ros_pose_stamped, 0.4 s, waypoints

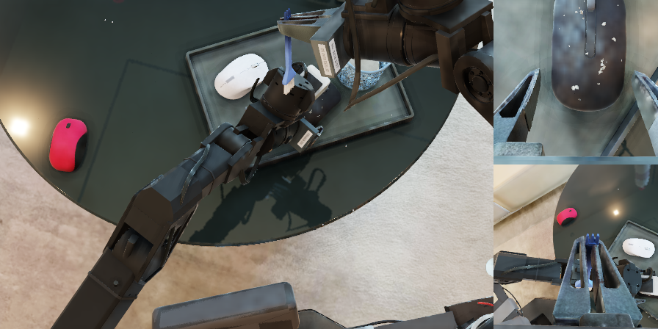R 391 -109 444, 47 71 -52, 62 -69 -38, 6. L 408 -155 43, 35 -47 -81, -80 -60 0, 77. Camera 100 -3 1081, 22 -4 -97, -20 -98 0
right_pose: {position: {x: 0.3907, y: -0.1094, z: 0.4440}, orientation: {x: -0.842, y: -0.226, z: -0.368, w: 0.323}}
right_gripper: {position: 0.0056}
left_pose: {position: {x: 0.4076, y: -0.1550, z: 0.0434}, orientation: {x: 0.850, y: -0.428, z: 0.275, w: 0.136}}
left_gripper: {position: 0.0773}

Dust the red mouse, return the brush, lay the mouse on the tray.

right_pose: {position: {x: 0.3907, y: -0.1090, z: 0.4435}, orientation: {x: -0.842, y: -0.226, z: -0.368, w: 0.324}}
right_gripper: {position: 0.0000}
left_pose: {position: {x: 0.4076, y: -0.1040, z: 0.0934}, orientation: {x: 0.847, y: -0.424, z: 0.286, w: 0.143}}
left_gripper: {position: 0.0777}
